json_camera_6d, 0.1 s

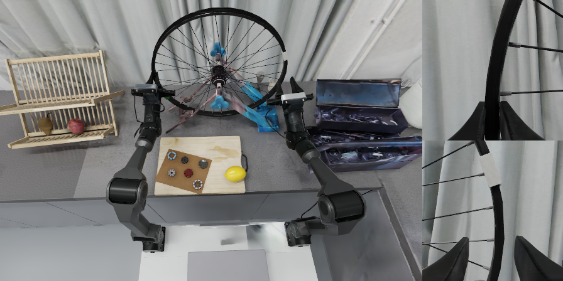R 273 -216 803, -10 -96 26, 99 -12 -7, 41. L -218 -250 848, -2 -96 29, 100 0 5, 11. Camera 904, -2 -51 -86
{"right": {"position": [0.273, -0.216, 0.803], "rotation": [-0.094, -0.249, -0.964, 0.991, -0.120, -0.065], "gripper": 0.041}, "left": {"position": [-0.218, -0.250, 0.848], "rotation": [0.046, -0.289, -0.956, 0.999, -0.001, 0.048], "gripper": 0.011}}

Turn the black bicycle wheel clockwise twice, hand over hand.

{"right": {"position": [0.254, -0.250, 0.747], "rotation": [-0.414, -0.216, -0.884, 0.896, -0.266, -0.355], "gripper": 0.042}, "left": {"position": [-0.208, -0.281, 0.788], "rotation": [0.291, -0.276, -0.916, 0.956, 0.123, 0.266], "gripper": 0.000}}
